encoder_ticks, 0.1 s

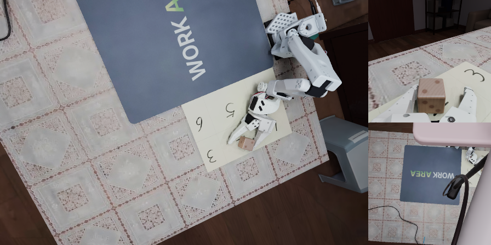R joints -53 41 48 -77 -89, 182 219 18, 61 76 -24, 78 -63 1, 55. Camera 398 -40 622, -15 21 -97, -90 38 22
1445,2509,2598,1177,1036,55

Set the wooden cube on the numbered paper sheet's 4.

1440,2439,2617,1268,1037,56
